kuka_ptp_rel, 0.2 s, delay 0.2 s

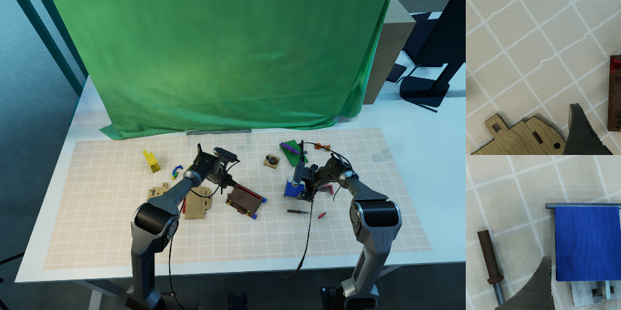R joints 1 112 -69 28 44 -92, 392 -221 38, 18 32 -93, 95 -31 7, 75. L joints -30 115 -90 -1 52 7, 411 80 78, 24 -15 -96, -54 -84 0, 34. Camera -112 33 1027, 56 0 -83, -2 -100 -2

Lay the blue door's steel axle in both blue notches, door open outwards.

R: PTP_REL {A1 0.35, A2 0.77, A3 0.17, A4 0.48, A5 -0.95, A6 -0.34}
R: GRIP(75.3)
L: GRIP(33.2)
